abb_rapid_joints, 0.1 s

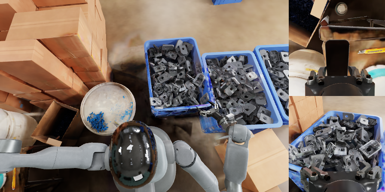R joints -132 50 112 122 53 -34 -52, 302 -454 216, 76 33 -57, 39 -92 0, 97. L joints 65 41 57 -67 -16 -43 13, 21 895 191, -5 32 -95, -99 -15 1, 56. Camera 50 -33 1153, 34 -1 -94, -5 -100 -1
T_ROB_R: MoveAbsJ [-132.1,50.4,112.0,121.8,52.7,-33.9,-52.1], vmax, fine, tool0;
T_ROB_R: g_MoveTo 96.6;
T_ROB_L: MoveAbsJ [64.7,40.5,57.3,-67.1,-16.3,-42.5,12.7], vmax, fine, tool0;
T_ROB_L: g_MoveTo 55.6;

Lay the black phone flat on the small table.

T_ROB_L: MoveAbsJ [62.9,34.7,58.7,-59.6,-19.9,-42.3,17.1], vmax, fine, tool0;
T_ROB_L: g_MoveTo 13.7;
